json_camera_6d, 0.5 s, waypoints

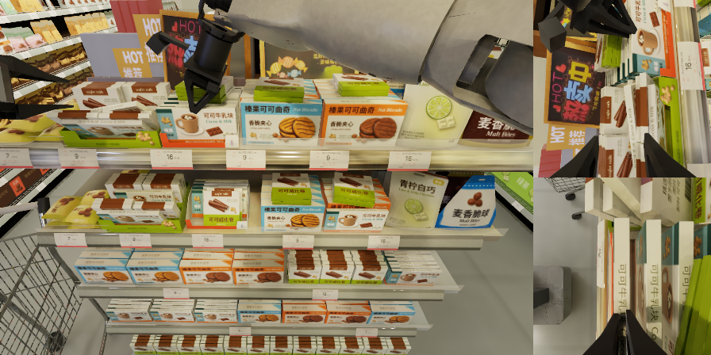R -146 -144 534, -43 73 53, -1 -59 80, 5. L -323 -132 414, 61 -16 78, -1 98 20, 35. Base. Head 0 36. Camera 281, 0 -81 -59
{"right": {"position": [-0.146, -0.144, 0.534], "rotation": [-0.901, -0.343, -0.266, -0.011, -0.594, 0.804], "gripper": 0.005}, "left": {"position": [-0.323, -0.132, 0.414], "rotation": [0.796, 0.126, -0.592, -0.006, 0.980, 0.201], "gripper": 0.035}, "base": [0.000, 0.000, 0.000], "head": [0.000, 0.631]}

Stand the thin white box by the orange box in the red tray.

{"right": {"position": [-0.146, -0.142, 0.536], "rotation": [-0.901, -0.344, -0.263, -0.009, -0.592, 0.806], "gripper": 0.002}, "left": {"position": [-0.323, -0.132, 0.414], "rotation": [0.795, 0.127, -0.593, -0.005, 0.979, 0.203], "gripper": 0.036}, "base": [0.000, 0.000, -0.001], "head": [0.000, 0.631]}
